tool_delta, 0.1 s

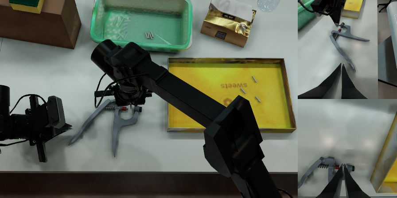R -33 821 340, 0 100 9, 100 -1 8, 3. L -191 816 265, 74 64 20, 25 1 -97, 0. Camera 850, 2 92 39, 100 -2 0

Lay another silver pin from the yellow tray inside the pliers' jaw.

R502499515501500499497 L500500500500500500500
